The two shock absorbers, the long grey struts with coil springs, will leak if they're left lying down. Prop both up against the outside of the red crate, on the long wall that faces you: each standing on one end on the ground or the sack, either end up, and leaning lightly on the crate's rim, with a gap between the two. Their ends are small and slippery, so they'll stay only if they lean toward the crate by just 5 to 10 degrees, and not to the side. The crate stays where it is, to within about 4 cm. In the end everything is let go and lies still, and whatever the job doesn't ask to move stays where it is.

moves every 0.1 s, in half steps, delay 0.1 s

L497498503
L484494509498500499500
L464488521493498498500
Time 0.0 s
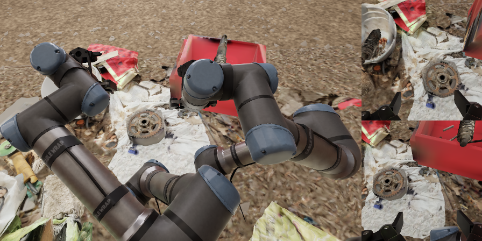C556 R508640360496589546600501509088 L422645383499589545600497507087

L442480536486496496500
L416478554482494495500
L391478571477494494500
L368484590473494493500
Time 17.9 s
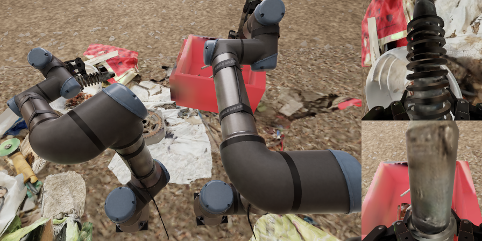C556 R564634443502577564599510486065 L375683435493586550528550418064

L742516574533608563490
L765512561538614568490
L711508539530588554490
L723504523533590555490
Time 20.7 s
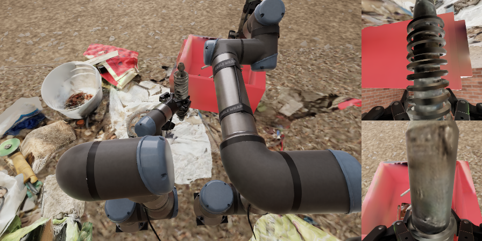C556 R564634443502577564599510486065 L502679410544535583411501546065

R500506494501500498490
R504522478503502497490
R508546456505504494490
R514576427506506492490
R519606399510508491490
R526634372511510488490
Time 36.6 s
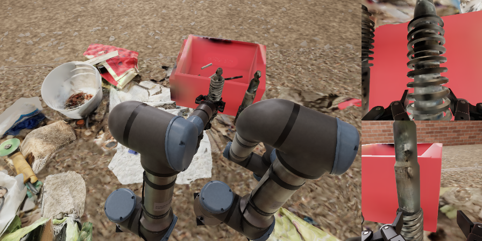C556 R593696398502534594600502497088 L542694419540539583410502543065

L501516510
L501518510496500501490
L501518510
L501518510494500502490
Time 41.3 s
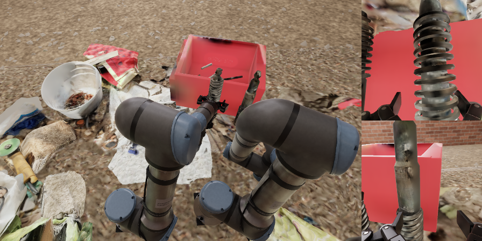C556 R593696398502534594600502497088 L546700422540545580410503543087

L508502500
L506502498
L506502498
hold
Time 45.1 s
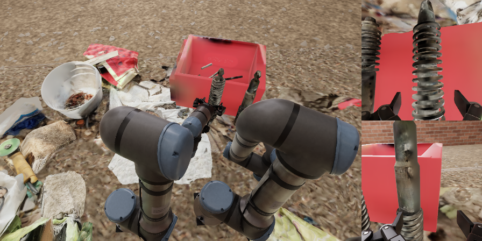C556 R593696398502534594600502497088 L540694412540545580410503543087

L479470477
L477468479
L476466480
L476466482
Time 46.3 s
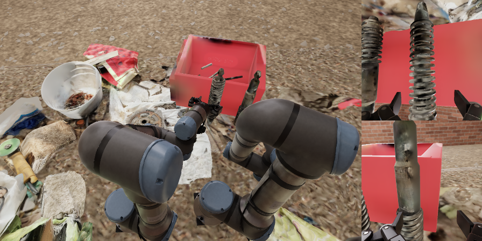C556 R593696398502534594600502497088 L534687408540545580410503543087

hold
hold
hold
hold
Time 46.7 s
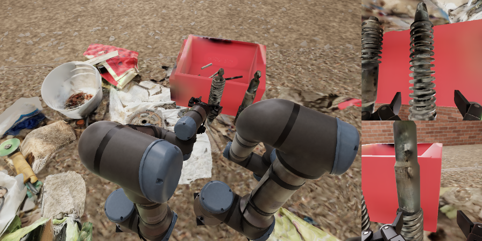C556 R593696398502534594600502497088 L534687408540545580410503543087

hold
hold
hold
hold
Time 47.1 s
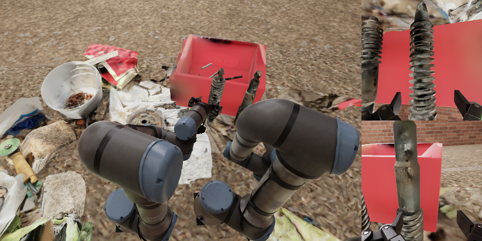C556 R593696398502534594600502497088 L534687408540545580410503543087

hold
hold
hold
hold
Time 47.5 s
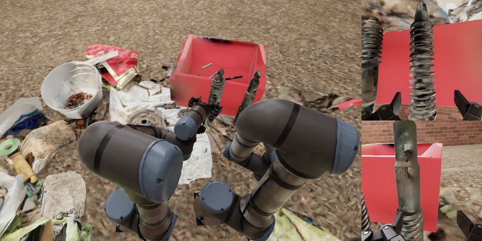C556 R593696398502534594600502497088 L534687408540545580410503543087

done
